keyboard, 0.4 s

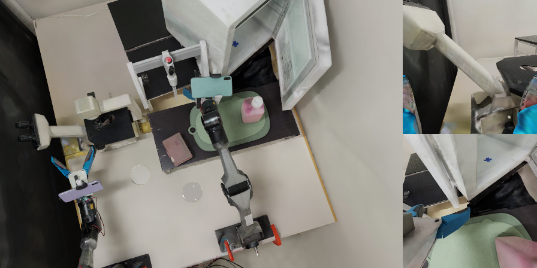R -1 1333 468, -6 74 67, 100 3 5, 141. L -518 1316 207, -31 -1 95, 94 12 31, 142. Camera 1534, 0 98 20, 100 0 0

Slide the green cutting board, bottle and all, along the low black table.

R> f26 k1
